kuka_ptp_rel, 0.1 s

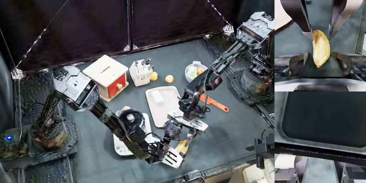R joints 17 23 5 17 48 156, -191 -11 64, -29 17 -94, 83 53 -16, 30. L joints -39 27 19 72 38 -129, -213 18 20, 19 -69 -69, -88 -43 19, 57. Camera -664 328 965, 63 -21 -75, -31 -95 0

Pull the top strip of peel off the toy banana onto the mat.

R: GRIP(29.6)
L: PTP_REL {A1 0.15, A2 0.01, A3 -0.20, A4 -0.54, A5 -0.35, A6 1.12}
L: GRIP(57.6)
